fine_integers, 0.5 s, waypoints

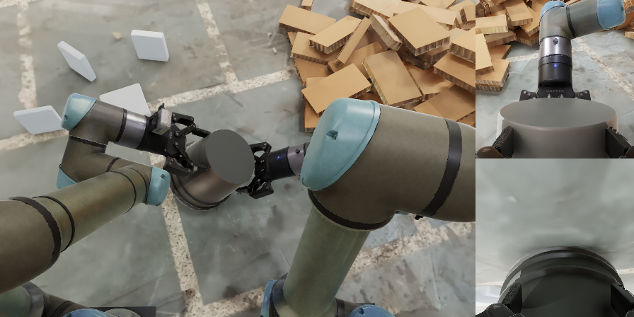R 413 -17 66, 1 85 -53, -100 1 0, 87. L 413 53 209, -1 -82 -58, -100 1 0, 88. Camera -4 -18 1017, 44 0 -90, -1 -100 0
41276,-1749,6600,-16022,16115,8877,8741,41262,5252,20948,16406,-16467,8486,8760

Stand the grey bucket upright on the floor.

41257,-3148,7800,-16028,16140,8873,8737,41254,4652,20948,16411,-16468,8484,8757
